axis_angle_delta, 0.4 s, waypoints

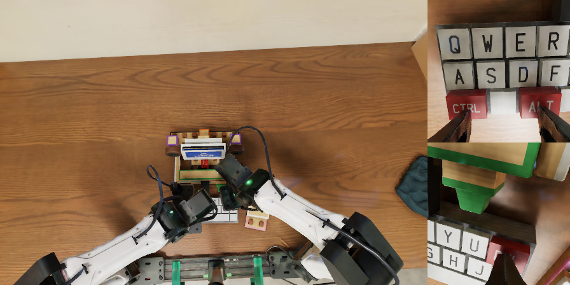R 185 -55 52, 1 21 -98, 14 -97 -21, 0. L 136 82 55, 16 -3 -99, -3 -100 3, 52. Camera 48 -5 911, 35 0 -94, -4 -100 -1

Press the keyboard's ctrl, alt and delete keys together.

right position: -0.5 -0.9 -1.4; rotation: -0.85 0.50 -0.17 2.9
left position: -0.2 0.7 -1.7; rotation: 0.97 0.21 -0.13 3.2; gripper: 5.3
